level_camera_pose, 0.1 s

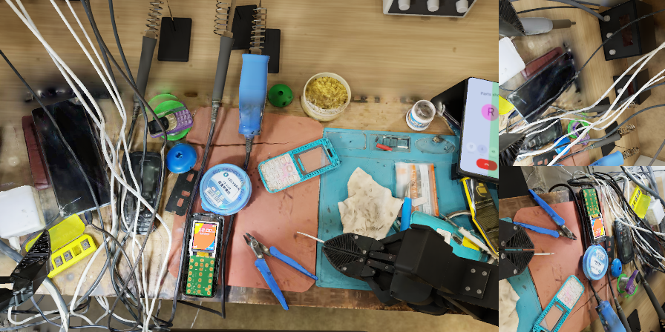R 113 701 89, -66 70 29, 39 -2 92, 3. L -284 633 120, 22 60 77, 95 3 -30, 108. Camera 752, 0 96 27, 100 0 0
R528675272434570529539498592003 L429658280522560577595503470108

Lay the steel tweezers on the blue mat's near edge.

R537678264437571533547500588000
